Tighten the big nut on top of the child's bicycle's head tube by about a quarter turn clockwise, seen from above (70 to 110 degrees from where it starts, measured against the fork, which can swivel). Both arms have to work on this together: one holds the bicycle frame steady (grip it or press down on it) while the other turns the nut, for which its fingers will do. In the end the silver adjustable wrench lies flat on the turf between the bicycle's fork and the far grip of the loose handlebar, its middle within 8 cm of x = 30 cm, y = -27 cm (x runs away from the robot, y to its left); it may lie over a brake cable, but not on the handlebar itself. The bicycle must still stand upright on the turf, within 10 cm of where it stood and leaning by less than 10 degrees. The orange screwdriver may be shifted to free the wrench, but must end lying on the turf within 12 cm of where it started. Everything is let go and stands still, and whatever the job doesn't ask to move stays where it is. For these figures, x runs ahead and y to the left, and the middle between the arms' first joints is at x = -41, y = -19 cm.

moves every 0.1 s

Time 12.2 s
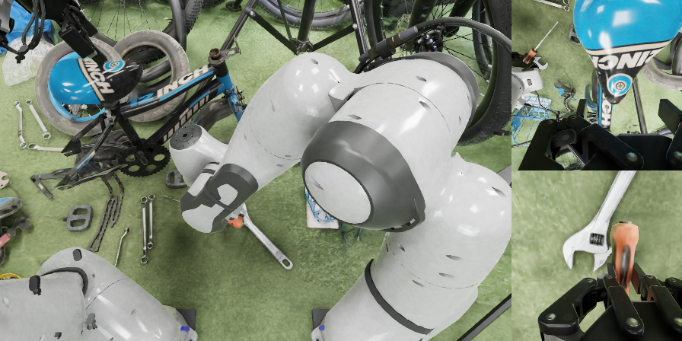C557 R477714352513599497461502408027e533564306 L418614405529594518459495591089e419559275

R476499483498526501490
R479506486498522501490
R482511490498517501490
R484516493497514501490
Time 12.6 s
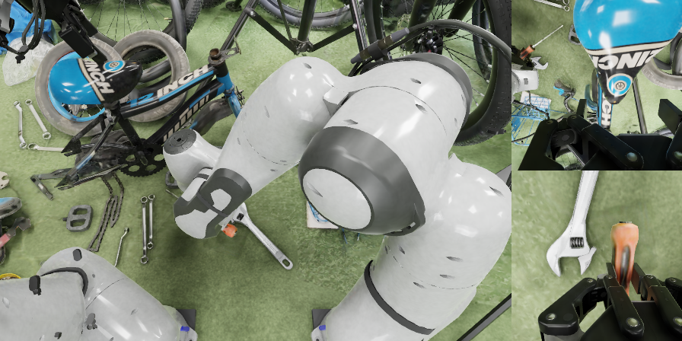C557 R474714348512599495445503416027e532564305 L418614405529594518459495591089e419559275

R486516496497510501490
R487517498497507502490
R487517500497505502490
R488516502498504502490
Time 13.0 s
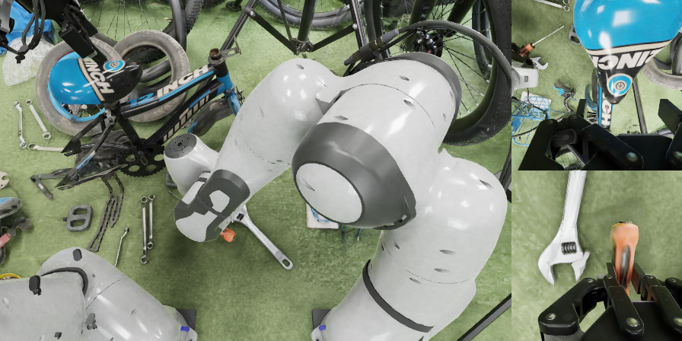C557 R473717347511599493440502420027e531565307 L418614405529594518459495591089e419559275

R489517503498504501490
R489517503498504501490
R489516503498503501490
R490513504
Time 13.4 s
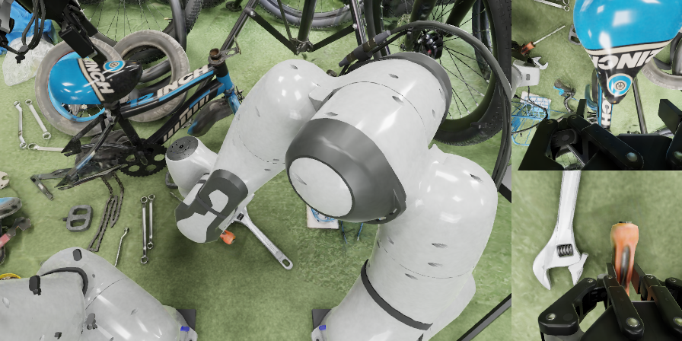C557 R473720346511599492438501422027e529567309 L418614405529594518459495591089e419559275

R490510504
R491508504
R491507504
R491507504
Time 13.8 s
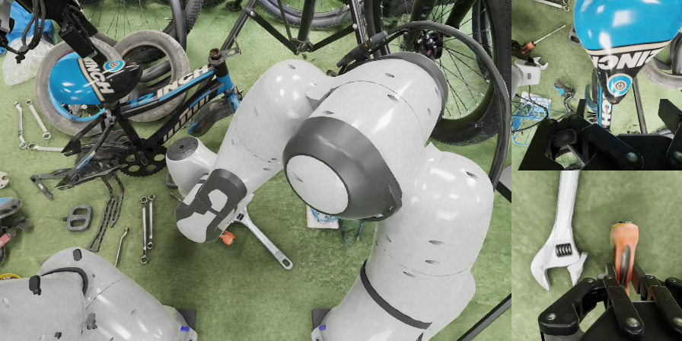C557 R472721346511599492438500422027e529567310 L418614405529594518459495591089e419559275

R492507503
R494505502
R496503501
hold
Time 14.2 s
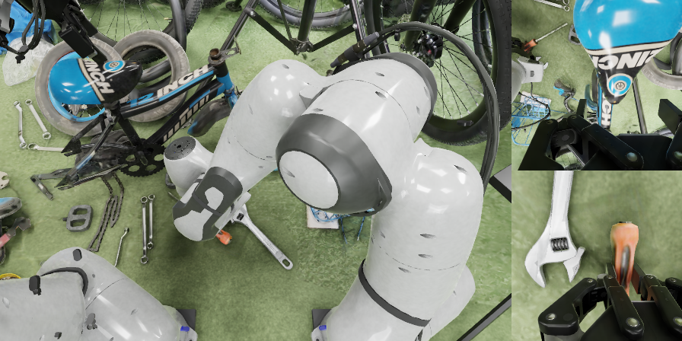C557 R470722347510599491437500422027e527569312 L418614405529594518459495591089e419559275

hold
hold
hold
R501499499500500500516
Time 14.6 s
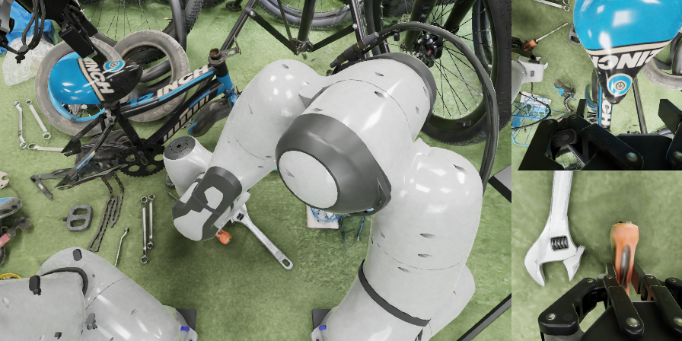C557 R470722347510599491437500422027e527569312 L418614405529594518459495591089e419559275

R501499499500500500516
R501497499500500500516
R501495499500500500509
R501489499
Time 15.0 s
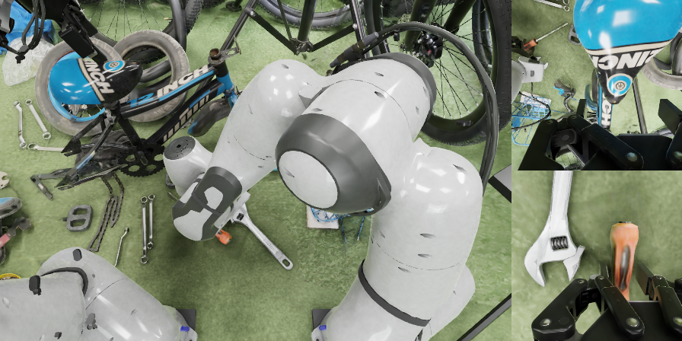C557 R470722347510599491437500422043e527569312 L418614405529594518459495591089e419559275

R501483499
R506469499501502501500
R511457498
R527456495502503501500
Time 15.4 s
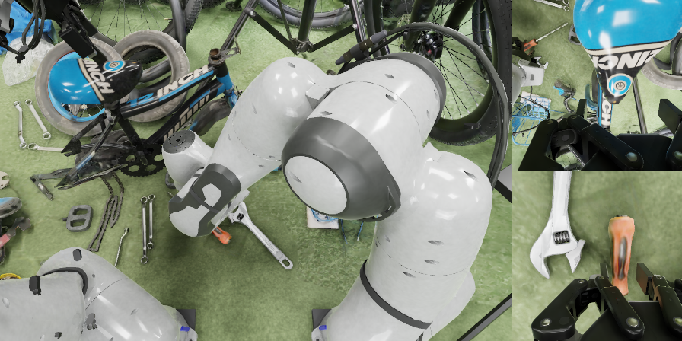C557 R468717349508599492434499425043e530567309 L418614405529594518459495591089e419559275

R543460493503503501500
R546470491503502501500
R553480490503502501500
R552486491503502502500
